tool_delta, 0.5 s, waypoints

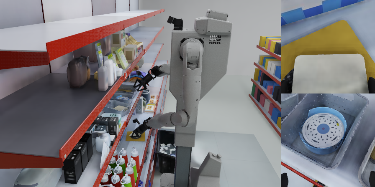R -33 637 1866, -75 60 -27, -33 1 94, 89. L -46 1056 1877, -63 71 32, 48 3 88, 89. Camera 1073, 0 34 94, 100 0 0

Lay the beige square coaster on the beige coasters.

R500500500500500500501 L499502501499501500481
